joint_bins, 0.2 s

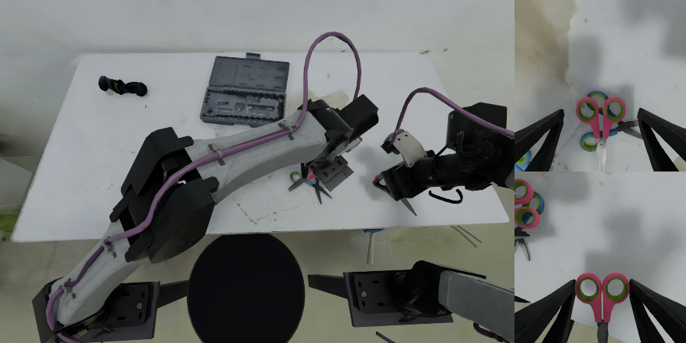R joints -14 75 36 -36 -13 -38, 244 -334 61, 30 15 -94, 43 -90 0, 62. L joints -60 147 128 -52 -2 -4, 293 -180 38, 19 -27 -94, -82 -57 0, 89. Camera 57 0 548, 40 -3 -92, -4 -100 2

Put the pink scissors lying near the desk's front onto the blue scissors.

128 128 128 128 128 128 60 128 128 126 131 128 128 255
